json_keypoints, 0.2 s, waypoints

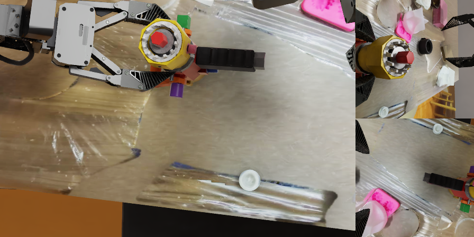R 330 -222 144, -8 17 -98, 98 20 -4, 89. L 306 2 108, -7 -86 -51, -100 8 -1, 57. Camera 146 -210 901, 8 25 -96, 2 -97 -25
{"right": {"points": [339.8, -241.6, 262.2, 277.4, -232.5, 146.6, 383.6, -210.7, 141.9]}, "left": {"points": [314.0, 105.3, 168.5, 267.7, 5.2, 107.5, 344.2, -1.1, 108.0]}}

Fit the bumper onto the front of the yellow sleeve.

{"right": {"points": [342.7, -275.2, 246.6, 278.3, -270.8, 131.6, 382.8, -239.6, 126.1]}, "left": {"points": [315.0, 106.8, 167.3, 289.3, 5.3, 105.9, 325.1, 2.4, 106.2]}}
